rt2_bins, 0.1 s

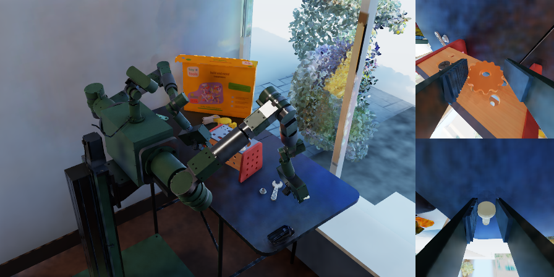R 529 -388 46, 37 -9 -92, 21 98 -1, 24. L 369 29 107, 46 -42 -78, -20 81 -55, 51. Camera -584 -1270 1287, 48 67 -56, 81 -59 0

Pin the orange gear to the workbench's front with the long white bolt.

0 128 128 128 128 128 128 255 132 127 132 125 126 130 227
